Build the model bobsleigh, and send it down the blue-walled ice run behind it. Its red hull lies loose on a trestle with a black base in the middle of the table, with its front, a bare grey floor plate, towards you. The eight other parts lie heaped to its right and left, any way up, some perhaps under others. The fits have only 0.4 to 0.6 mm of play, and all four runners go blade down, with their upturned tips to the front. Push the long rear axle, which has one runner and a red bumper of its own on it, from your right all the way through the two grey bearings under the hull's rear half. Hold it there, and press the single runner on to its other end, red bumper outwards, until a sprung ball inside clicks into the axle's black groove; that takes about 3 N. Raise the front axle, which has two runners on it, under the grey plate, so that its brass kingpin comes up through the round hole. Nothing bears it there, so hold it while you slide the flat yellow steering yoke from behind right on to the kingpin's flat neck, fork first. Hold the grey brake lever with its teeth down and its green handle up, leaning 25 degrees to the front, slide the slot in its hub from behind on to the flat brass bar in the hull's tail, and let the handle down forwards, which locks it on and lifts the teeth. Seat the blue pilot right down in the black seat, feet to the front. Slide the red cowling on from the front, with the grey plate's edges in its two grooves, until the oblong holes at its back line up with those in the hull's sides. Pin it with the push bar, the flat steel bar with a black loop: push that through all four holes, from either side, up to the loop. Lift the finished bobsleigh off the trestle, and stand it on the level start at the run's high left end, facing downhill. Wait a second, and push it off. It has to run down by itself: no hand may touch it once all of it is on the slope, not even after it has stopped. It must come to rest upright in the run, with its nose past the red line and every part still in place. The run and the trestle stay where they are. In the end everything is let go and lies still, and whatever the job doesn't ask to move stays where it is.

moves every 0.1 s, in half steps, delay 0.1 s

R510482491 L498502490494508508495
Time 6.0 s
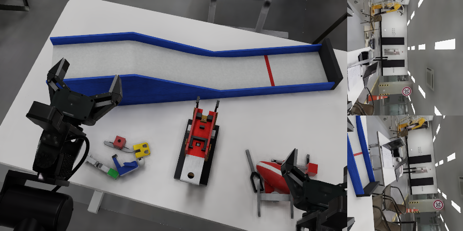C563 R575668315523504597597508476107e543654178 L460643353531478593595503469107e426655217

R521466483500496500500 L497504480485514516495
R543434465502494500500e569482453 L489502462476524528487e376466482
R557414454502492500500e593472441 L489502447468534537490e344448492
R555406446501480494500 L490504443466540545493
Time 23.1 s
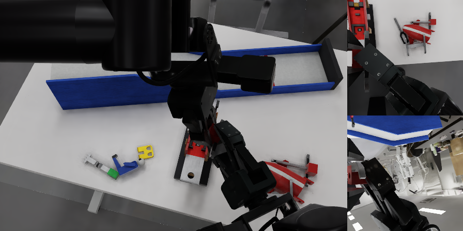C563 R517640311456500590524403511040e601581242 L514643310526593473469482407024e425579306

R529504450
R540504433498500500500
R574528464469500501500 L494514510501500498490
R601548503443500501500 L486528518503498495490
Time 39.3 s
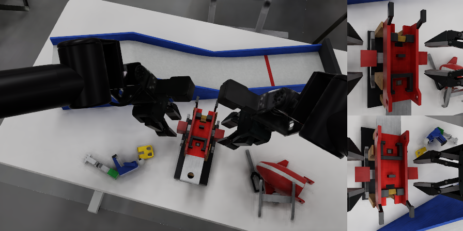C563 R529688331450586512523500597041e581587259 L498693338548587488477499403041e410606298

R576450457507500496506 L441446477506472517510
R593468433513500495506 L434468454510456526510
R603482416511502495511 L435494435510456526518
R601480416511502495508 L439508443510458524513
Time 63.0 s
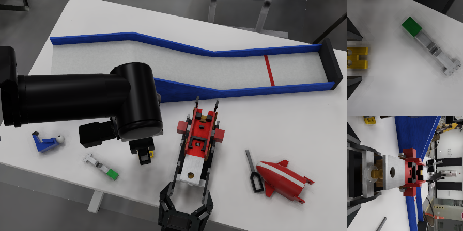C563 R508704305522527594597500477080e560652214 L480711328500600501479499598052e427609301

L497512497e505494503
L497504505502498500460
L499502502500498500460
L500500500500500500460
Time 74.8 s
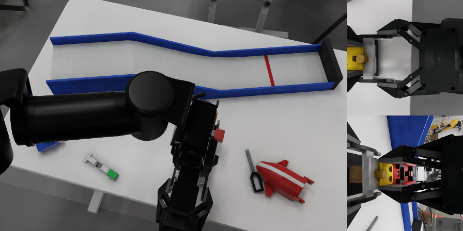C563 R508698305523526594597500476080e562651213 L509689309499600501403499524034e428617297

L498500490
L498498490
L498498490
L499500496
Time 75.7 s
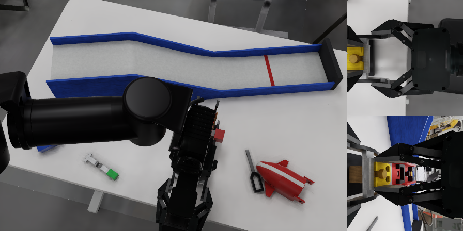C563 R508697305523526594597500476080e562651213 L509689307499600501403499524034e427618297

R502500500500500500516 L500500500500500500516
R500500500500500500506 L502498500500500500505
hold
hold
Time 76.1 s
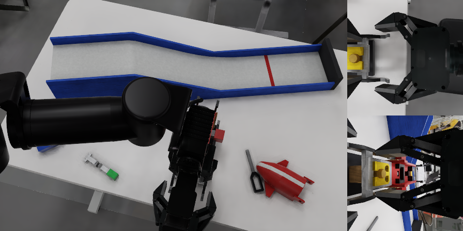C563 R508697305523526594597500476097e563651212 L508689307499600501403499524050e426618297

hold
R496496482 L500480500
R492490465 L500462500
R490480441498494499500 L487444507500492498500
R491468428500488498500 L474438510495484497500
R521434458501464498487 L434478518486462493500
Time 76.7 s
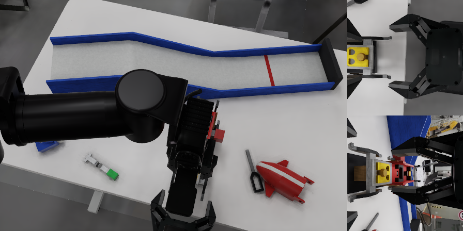C563 R507693297521525594598499478097e568649210 L507681307500600499402500520050e422616297

R545406489501442496487 L403522525481444490500
R571382512506436492477 L378550525475436491492
R566380511506434492484 L383548520473438492492
R568384508504436493477 L384548524475436491491
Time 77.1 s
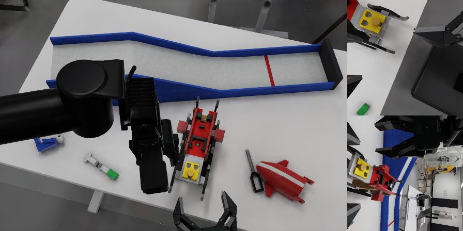C563 R514676294482524595598497519077e595632206 L488684311510599486402507482046e404615291

R570382510506438492484 L385548525475436491495
R571380512508438492477 L379548527475436491493
R574382515508438492485 L379548527476436493495
R566396517508450492482 L394544523478444495494
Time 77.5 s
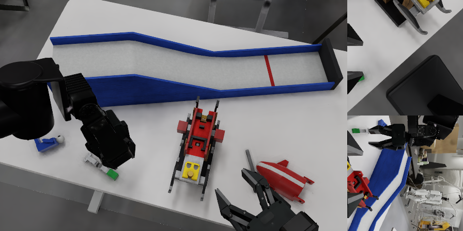C563 R526653294439524576577493564051e613605198 L466693316527593476421507439038e388612281

R559414517506460492489 L412538519483454496500
R540440511505470495489 L437526513487468497500
R534454512505480495494 L451520510491478498500
R516480506501490498500 L477510506496488499500
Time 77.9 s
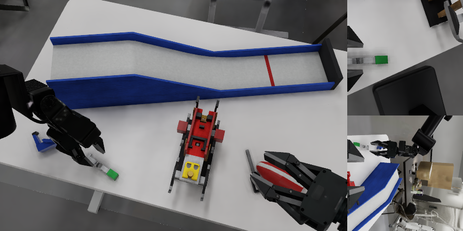C563 R535638295421524556555488583035e616594194 L451699320537589475442501419033e381609276

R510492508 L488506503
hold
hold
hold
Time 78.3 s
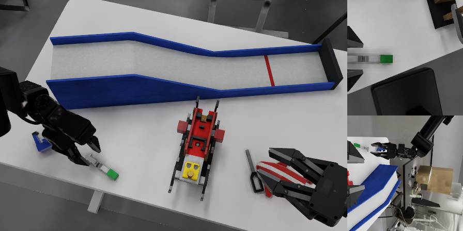C563 R537636296420524555553487584033e617593194 L449700320538589475445500416033e381609275

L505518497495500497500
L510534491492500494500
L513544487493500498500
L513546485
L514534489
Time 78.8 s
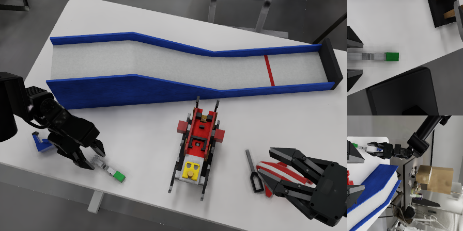C563 R537636296420524555553487584033e617593194 L452705319540587472445499417033e384613276

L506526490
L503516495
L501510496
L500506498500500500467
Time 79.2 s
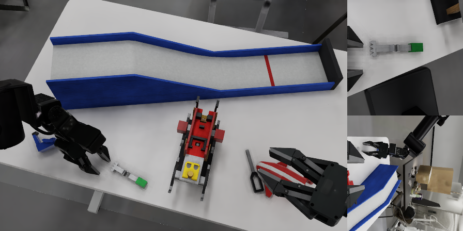C563 R537636296420524555553487584033e617593194 L454709318540587472445498417033e386616276

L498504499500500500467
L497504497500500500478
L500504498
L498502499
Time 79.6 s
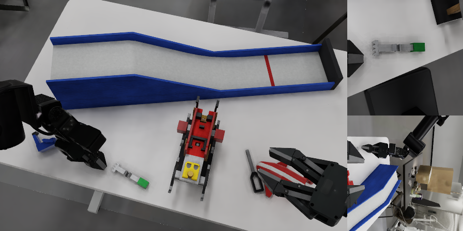C563 R537636296420524555553487584033e617593194 L454710318540587472445498416000e386616276

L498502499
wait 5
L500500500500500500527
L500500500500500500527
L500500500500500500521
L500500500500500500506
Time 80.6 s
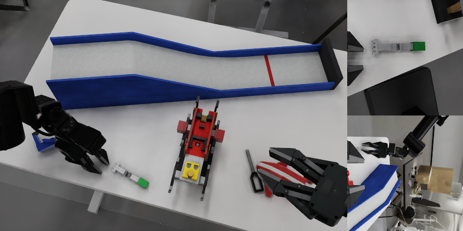C563 R537636296420524555553487584033e617593194 L453710317540587472445498417023e386616276

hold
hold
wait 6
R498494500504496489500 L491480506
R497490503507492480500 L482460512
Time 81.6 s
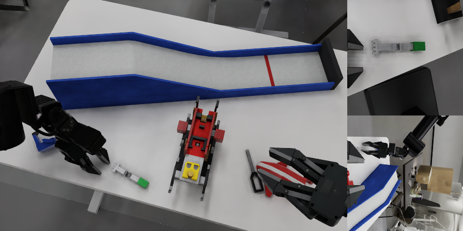C563 R537637296420526554553486584033e617593194 L453710317540587471445498417026e386615276

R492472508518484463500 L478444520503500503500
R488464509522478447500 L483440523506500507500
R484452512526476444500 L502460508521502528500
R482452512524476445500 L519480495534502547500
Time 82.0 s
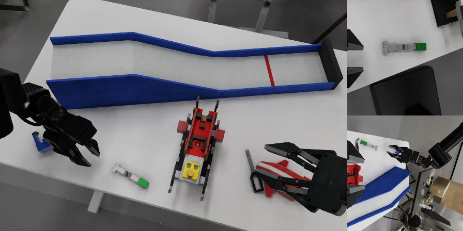C563 R535634297424544548534464587033e617589196 L448702321533591475446497416026e382610276

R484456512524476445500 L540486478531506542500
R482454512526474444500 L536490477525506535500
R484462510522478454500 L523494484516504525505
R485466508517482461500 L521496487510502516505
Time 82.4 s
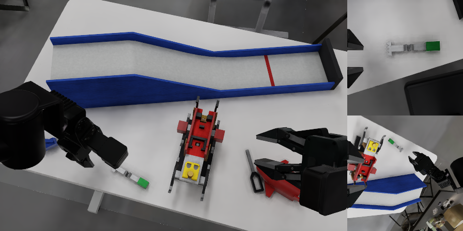C563 R533627299438565545501444583033e617585203 L451700319504600495445498416027e383610277

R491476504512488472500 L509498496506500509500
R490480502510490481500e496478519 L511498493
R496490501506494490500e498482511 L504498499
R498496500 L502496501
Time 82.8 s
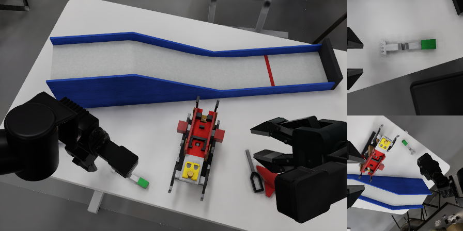C563 R532623300447572545484439578033e616582208 L453700318498600499445498417030e386612279

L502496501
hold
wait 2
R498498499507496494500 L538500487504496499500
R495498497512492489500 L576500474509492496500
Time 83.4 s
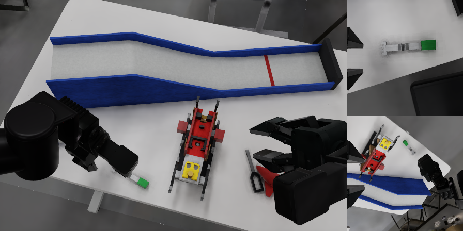C563 R532623300448572546482438576033e616581208 L454699318498600500446499416030e387613279

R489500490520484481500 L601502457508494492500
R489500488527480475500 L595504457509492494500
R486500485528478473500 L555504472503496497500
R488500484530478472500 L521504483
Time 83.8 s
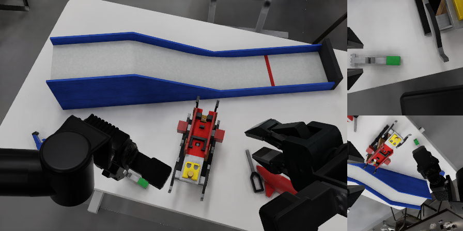C563 R530622299453571552464431562033e616581208 L471699312502600507451507413030e396621282

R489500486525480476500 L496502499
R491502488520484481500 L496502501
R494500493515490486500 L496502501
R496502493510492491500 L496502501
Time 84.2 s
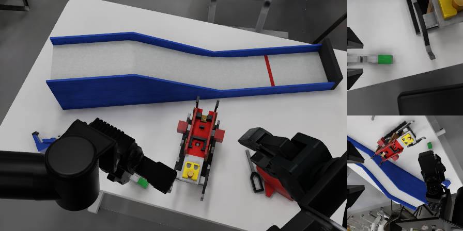C563 R528622298458569559445429543033e617580207 L472699311502600507451507413030e397622282

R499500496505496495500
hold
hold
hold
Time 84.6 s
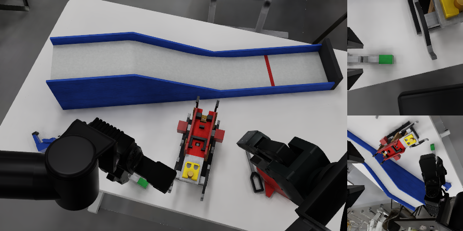C563 R528622297458568560442429540033e617580207 L472699311502600507451507413030e397622282

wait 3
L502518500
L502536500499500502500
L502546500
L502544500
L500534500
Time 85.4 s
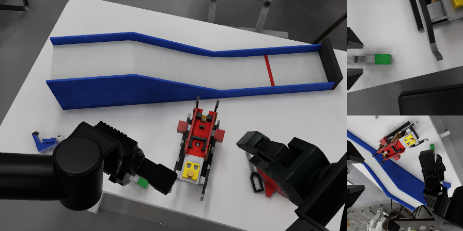C563 R528622297458568560442429540033e617580207 L472706312501600506451505413030e399624281

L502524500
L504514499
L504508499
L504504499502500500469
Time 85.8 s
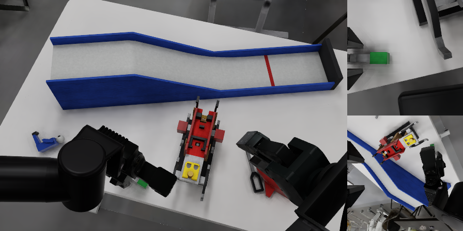C563 R528622297458568560442429540033e617580207 L471710312500600506451505413030e400626281

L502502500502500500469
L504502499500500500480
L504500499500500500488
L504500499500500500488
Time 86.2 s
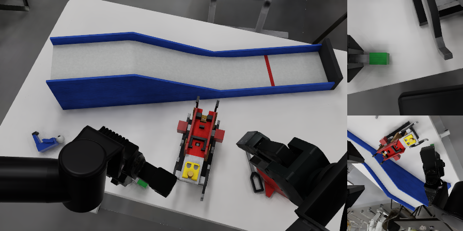C563 R528622297458568560442429540033e617581207 L471710312500600506451505413012e400626281

L502500500500500500488
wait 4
R489518515 L500478500
R478534530 L500456500
R471548534 L514424505509496487490
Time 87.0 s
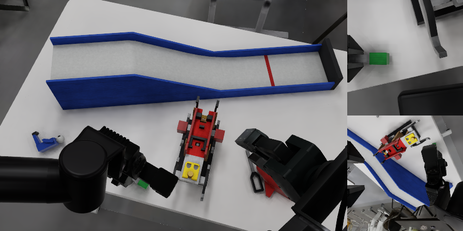C563 R527624299459568561442429539033e616581209 L472708311500600505451504413012e400626281

R473548533 L526408506517492477490
R484530518 L546406503528486461490
R493514506 L560412502535482447490
R499504502 L561418496536480444490
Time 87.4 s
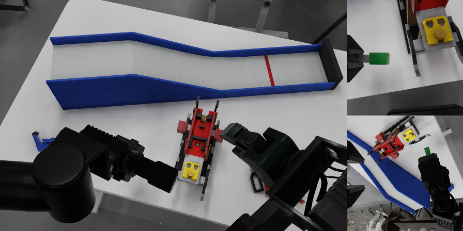C563 R523630304459568560442429540033e614584218 L479691313520596522461528412012e394624277

L557416497536478444490
L558418494534478445490
L558418494534478445490
L560418494534478445490
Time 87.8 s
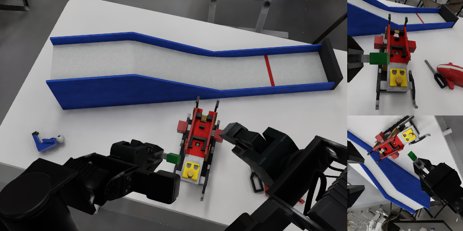C563 R523631304458568560442429540033e614584218 L492674314548571551493561421012e390632263

L556420495534478445490
L556420495534480445490
L553424498534478445490
L545438500528480454490
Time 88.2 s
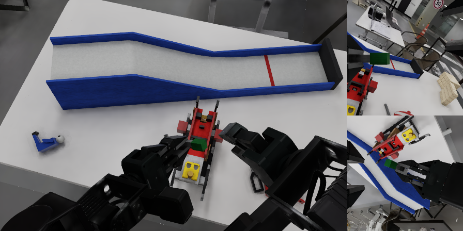C563 R523631304458568560442429540033e614584218 L505655313560530574533575442012e394643246

L537450499524484461490
L527462500518490473490
L520478499512492483490
L509488502506496490490
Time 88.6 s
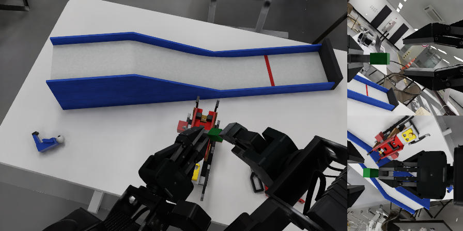C563 R523631304458568560442429540033e614584218 L512645313557503582556572459012e402649238

L504496501
L497498503
L497498503
L497498503
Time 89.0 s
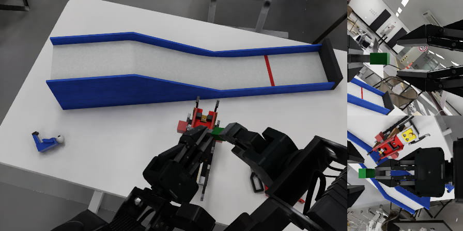C563 R523631304458568560442429540033e614584218 L513644313556500583559570460012e404650237

L497498503
L497498503
hold
hold
hold
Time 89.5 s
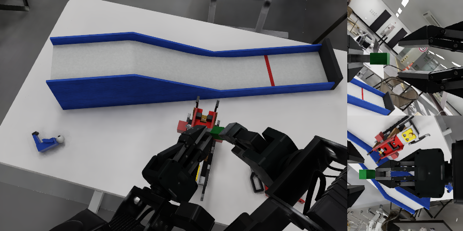C563 R523631304458568560442429540033e614584218 L513644313556500583559571460012e404650237

hold
R495510512
R489520523498498500500
R485526524
R487526524
R487522515
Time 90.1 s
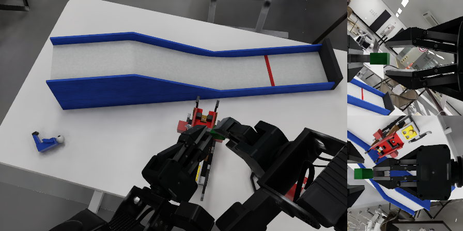C563 R520635309458568560442429540033e612586223 L513644313556500583559571460012e404650237

R491516513
R494510508
R497506505
R500504500500500500467
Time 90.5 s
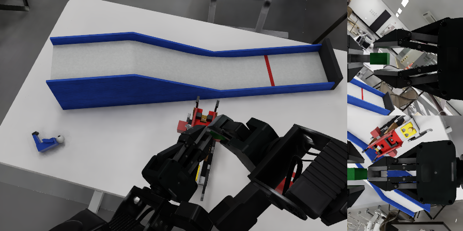C563 R519637311458568559442429540033e611587226 L513644313556500583559571460012e404650237

R500502500500500500467
R500500500500500500479
R500500500500500500484
R500500500500500500483
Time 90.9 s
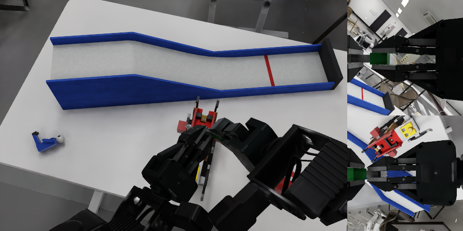C563 R519638311458568559442429540017e611587226 L513644313556500583559571460012e404650237

R500500500500500500483
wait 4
L500502500500500502514
L501502498500500502513
L501502498500500500511
hold
hold
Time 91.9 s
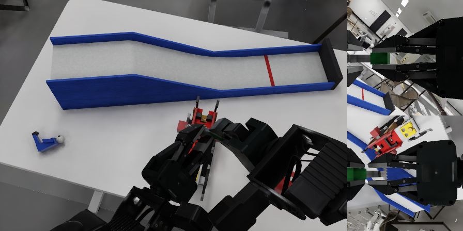C563 R519638311458568559442429540017e611587226 L513644313556500583558571461023e403650237

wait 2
L493500487
L484500475
R502500500 L466502453
L455504439
